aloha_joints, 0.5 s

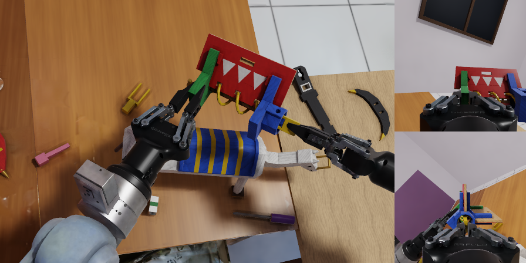R joints -48 49 8 111 93 -35 3, 514 -29 282, 55 80 -24, 43 -52 -74, 6. L joints 39 -36 14 -105 -67 -4 -2, 585 107 262, 81 -57 -10, -53 -80 27, 14. Camera 294 213 872, 34 -16 -93, -6 -99 14
[0.688, -0.630, 0.249, -1.835, -1.176, -0.062, -0.032, 0.13, -0.841, 0.847, 0.144, 1.934, 1.616, -0.609, 0.044, 0.06]

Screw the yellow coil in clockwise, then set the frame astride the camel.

[0.688, -0.630, 0.249, -1.835, -1.176, -0.064, -0.031, 0.00, -0.850, 0.890, 0.167, 1.928, 2.499, -0.400, 0.530, 0.00]
